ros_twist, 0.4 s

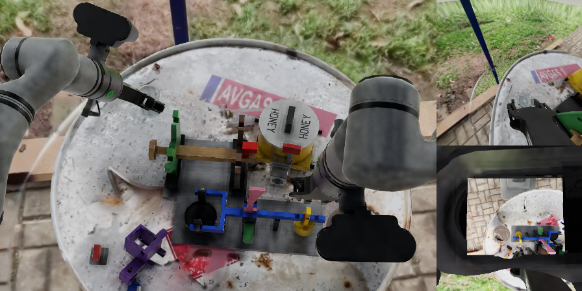R 341 -96 157, 25 0 -97, 1 100 0, 17. L 582 192 45, 45 -25 -86, -50 -87 -1, 61. Camera 12 29 846, 51 2 -86, 4 -100 0

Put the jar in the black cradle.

right_twist: {linear: {x: 0.000, y: 0.000, z: 0.000}, angular: {x: 0.00, y: 0.00, z: 0.00}}
right_gripper: {position: 0.018}
left_twist: {linear: {x: 0.000, y: -0.005, z: 0.001}, angular: {x: -0.01, y: -0.02, z: 0.00}}
left_gripper: {position: 0.020}
